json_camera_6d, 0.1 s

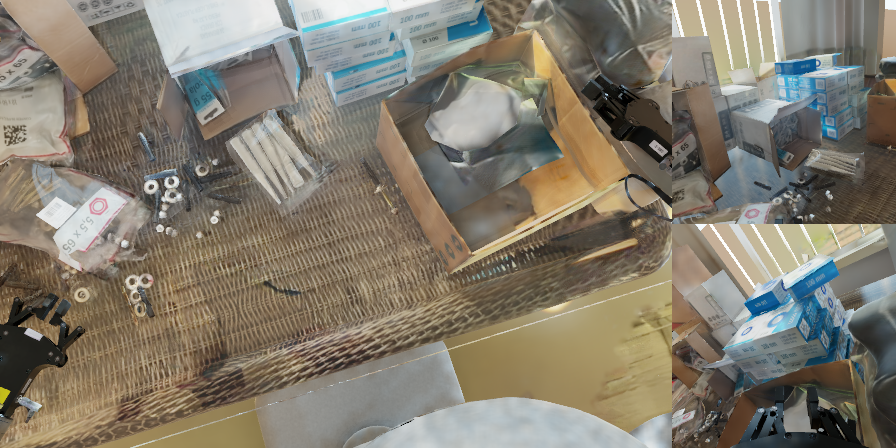R 320 -162 726, -66 -71 27, 67 -38 64, 21. L -354 104 757, 39 -84 38, 91 42 0, 10. Camera 932, 0 -23 -97
{"right": {"position": [0.320, -0.162, 0.726], "rotation": [0.346, -0.598, -0.722, 0.671, -0.380, 0.637], "gripper": 0.021}, "left": {"position": [-0.354, 0.104, 0.757], "rotation": [0.162, -0.346, -0.924, 0.907, 0.421, 0.001], "gripper": 0.010}}

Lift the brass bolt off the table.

{"right": {"position": [0.263, -0.182, 0.737], "rotation": [0.453, -0.619, -0.641, 0.578, -0.343, 0.740], "gripper": 0.020}, "left": {"position": [-0.345, 0.093, 0.774], "rotation": [0.220, -0.263, -0.939, 0.853, 0.520, 0.054], "gripper": 0.010}}
